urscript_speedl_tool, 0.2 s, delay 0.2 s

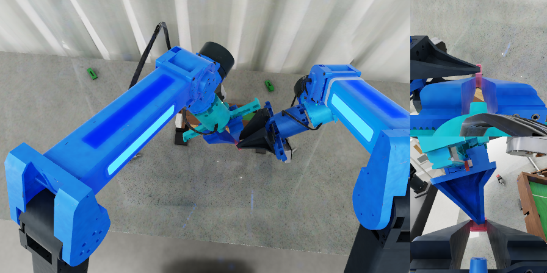R 80 548 217, -87 46 -20, 2 44 90, 23. L 66 544 218, 49 86 -15, -86 46 -21, 7. Camera 750, 0 92 38, 100 0 0

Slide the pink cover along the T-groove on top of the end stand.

speedl(in_tool([0.000, 0.000, 0.000, 0.01, 0.02, -0.01]), a=5) # right
rq_move(145) # right
speedl(in_tool([0.000, 0.000, 0.000, 0.00, 0.00, 0.00]), a=5) # left
rq_move(255) # left
